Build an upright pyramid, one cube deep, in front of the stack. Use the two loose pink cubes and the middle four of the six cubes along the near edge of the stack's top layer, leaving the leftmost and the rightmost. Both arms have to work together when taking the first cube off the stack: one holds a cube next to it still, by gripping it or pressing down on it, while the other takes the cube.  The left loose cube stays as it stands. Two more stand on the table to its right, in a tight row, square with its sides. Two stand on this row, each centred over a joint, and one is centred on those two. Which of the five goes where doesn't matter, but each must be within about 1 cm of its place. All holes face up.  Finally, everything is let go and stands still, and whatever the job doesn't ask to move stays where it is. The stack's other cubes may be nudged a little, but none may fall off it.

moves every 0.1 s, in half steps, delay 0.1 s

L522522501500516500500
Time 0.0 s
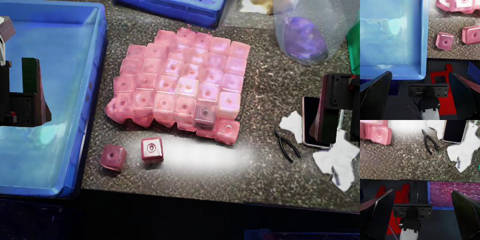C567 R568602291503588547600500494087 L429601300503589546600500495087

L542542501498532502500
L560558500498546502500
L570552503504552500500
L573546505510554497500
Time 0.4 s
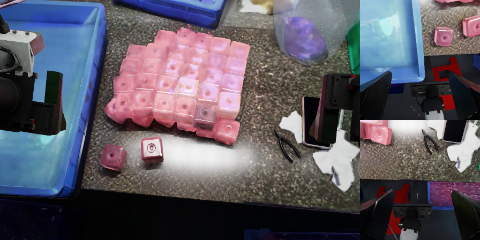C567 R568602291503588547600500494087 L435611299508592539598501478087

L573544507510556497500
L575546509510558495500
L577548511510558495500
L577550509508558495500
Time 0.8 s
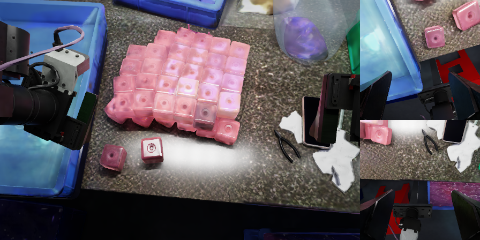C567 R568602291503588547600500494087 L445622300518592535588501453087

L577548507508558495500
L577548507508556493495
L576554505506556494495
L578558505504558494500
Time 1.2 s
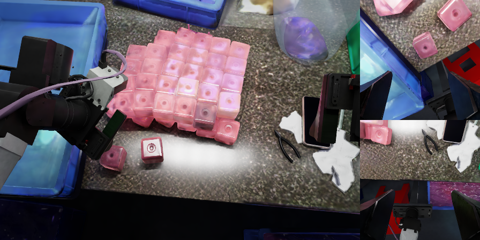C567 R568602291503588547600500494087 L456630300526592530573502431083

L579562507502558494500
L579566507500558494500
L578568505498558494500
L558546502498542494500
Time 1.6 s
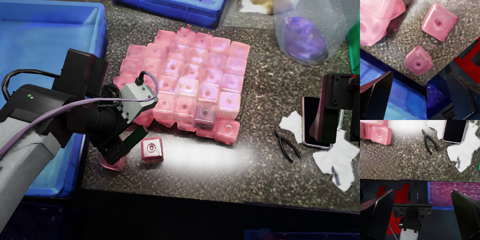C567 R568602291503588547600500494087 L466640301532592521551502414083

L554542498498540494500
L552540497498538494500
L554544492496538494500
L541536489494528494500
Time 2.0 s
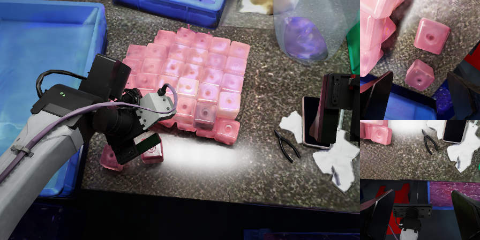C567 R568602291503588547600500494087 L473646302535592516535502406083

L533530490496524494500
L531526490496522494500
L533528488494522494500
L531530486492522497500
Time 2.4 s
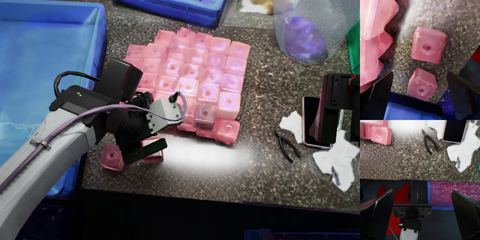C567 R568602291503588547600500494087 L476649303537592513527503404083

L527526484492520497500
L527524484492518495500
L527522484492516495500
L527522484492516495500
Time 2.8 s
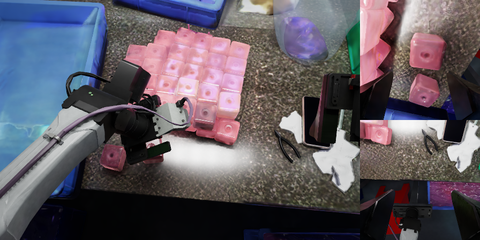C567 R568602291503588547600500494087 L478652303537592510520503402083

L523518484492514497500
L517514483492510495500
L515510485494508494500
L513508485494506494500
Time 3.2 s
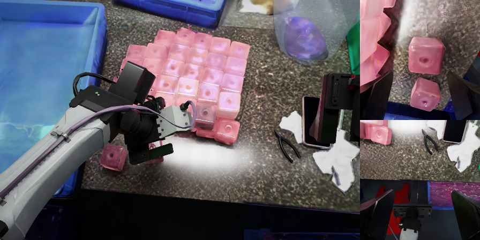C567 R568602291503588547600500494087 L479653303537592509517503402083

L513508483492506495500
L511508481492506497500
L509508483492506497500
L505508484492504499500
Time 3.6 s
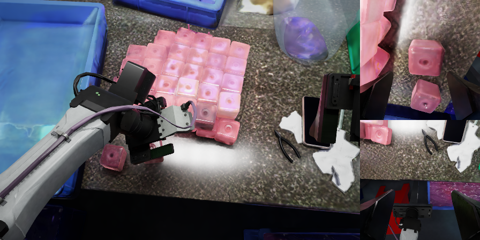C567 R568602291503588547600500494087 L481653302539592508515502401083

L501508488494502500500
L499504492
L498502496
hold
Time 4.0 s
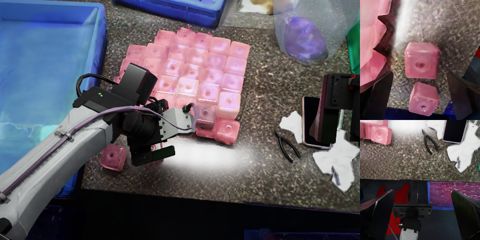C567 R568602291503588547600500494087 L481654302540591506514500401083

hold
L498516496500508500500
L499532492500516500500
L500532494500516500500
L502532502502512500500
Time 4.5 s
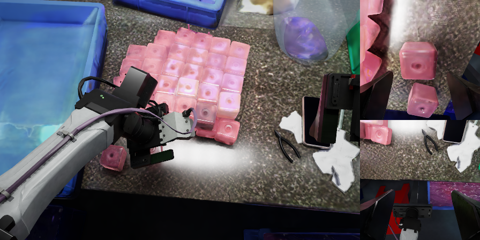C567 R568602291503588547600500494087 L480658299539592501509497400083

L507524512506508498500
L507524512506506496500
L507520512506504496500
L507516514506502496500
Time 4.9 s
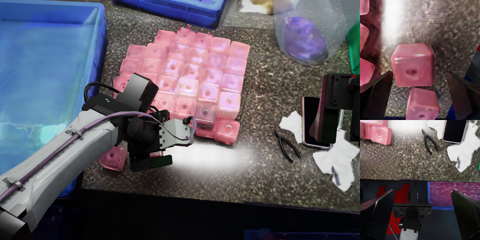C567 R568602291503588547600500494087 L480662298539592499506496400083

L507514516508500497500
L507516514506500498500
L505518512506500498500
L505518512506500498500
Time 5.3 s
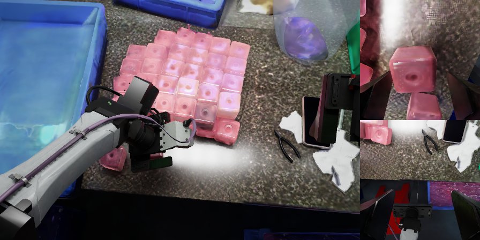C567 R568602291503588547600500494087 L481665298539592499505497400083

L505512514506500498500
L505504514506500498500
L505500514506500498500
L505498512506500498500
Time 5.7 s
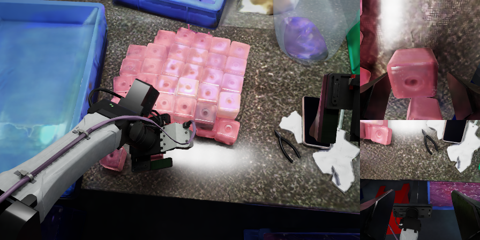C567 R568602291503588547600500494087 L481667298539592499505497400083

L505498512
L505498512
L503498510
L502500506
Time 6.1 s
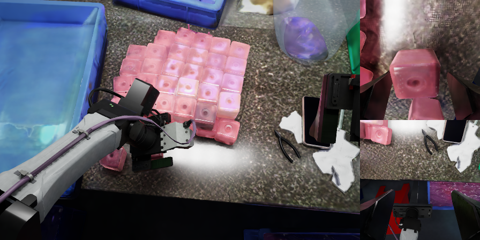C567 R568602291503588547600500494087 L481667299540592500505498400083

L500500504
hold
hold
hold
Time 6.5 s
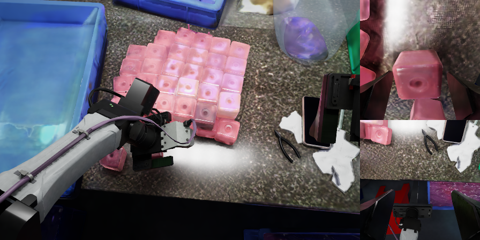C567 R568602291503588547600500494087 L481667300540592501505499400083

hold
L498500500500500500460
L498500500500500500460
L498500500500500500469
L500500500500498500490
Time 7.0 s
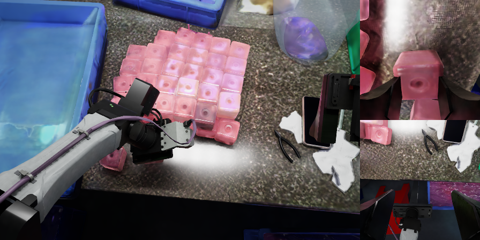C567 R568602291503588547600500494087 L481667300540592501505499400045

L500498500500498500492
L500498500500498500492
L500498500500498500492
L498480498500500500490
L496462498
L479464485500514500490
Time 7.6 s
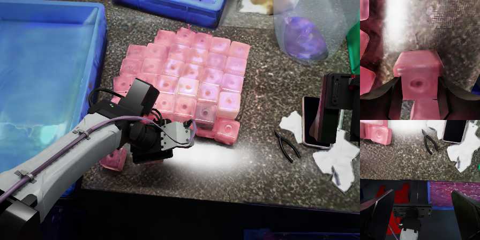C567 R568602291503588547600500494087 L481667300540592501505499400045

L466464474500524500490
L470464476502524498490
L468474474504524498490
L468486468500524498490
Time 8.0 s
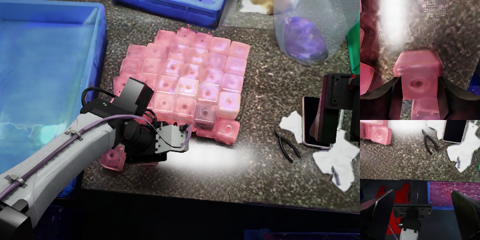C567 R568602291503588547600500494087 L478664298540592498495500400045

L466494466498524498490
L468492472498520498490
L478486477500516496490
L483484481500512496490
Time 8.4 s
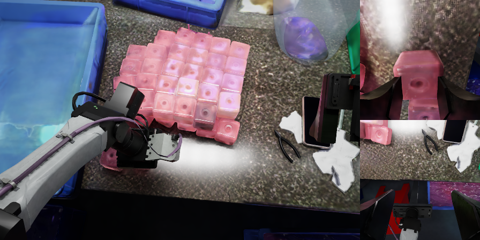C567 R568602291503588547600500494087 L473666295539592494486499401045

L485486485500510496490
L483490485500508498490
L481492483500508498490
L479494483498506498490
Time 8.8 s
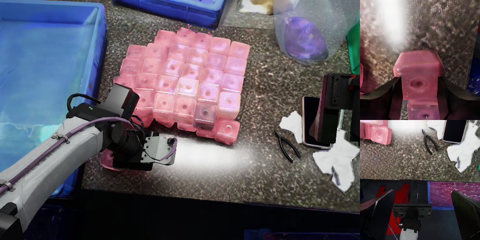C567 R568602291503588547600500494087 L471667295540592493482500402045

L481494483
L483494485
L483494485
L483494485
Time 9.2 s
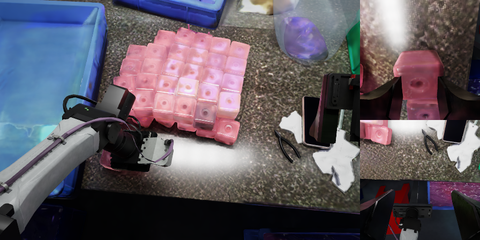C567 R568602291503588547600500494087 L471667294542591493481501402045

L483494485
L483494485
L485496485498502506490
L489496489
